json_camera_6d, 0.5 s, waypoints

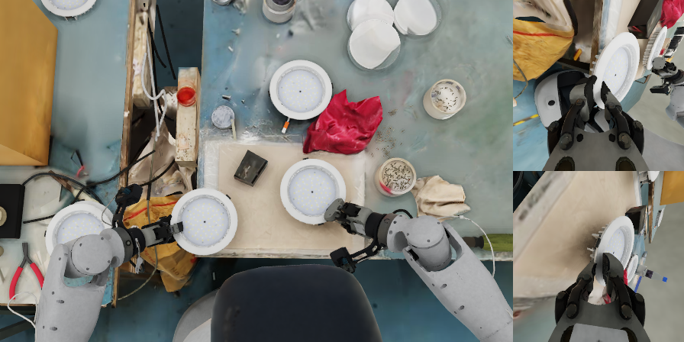R 172 96 1176, -71 -19 67, -43 -64 -64, 8. L -183 130 1162, 63 -15 76, 72 -26 -64, 6. Camera 1219, 0 -18 -98
{"right": {"position": [0.172, 0.096, 1.176], "rotation": [-0.551, 0.748, -0.372, -0.431, -0.636, -0.640], "gripper": 0.008}, "left": {"position": [-0.183, 0.130, 1.162], "rotation": [-0.301, -0.952, 0.055, 0.718, -0.264, -0.645], "gripper": 0.006}}

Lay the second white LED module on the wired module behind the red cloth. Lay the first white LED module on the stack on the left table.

{"right": {"position": [0.144, 0.009, 1.134], "rotation": [-0.805, 0.501, -0.318, -0.215, -0.746, -0.630], "gripper": 0.000}, "left": {"position": [-0.267, 0.126, 1.087], "rotation": [-0.298, -0.954, 0.044, 0.719, -0.254, -0.647], "gripper": 0.000}}
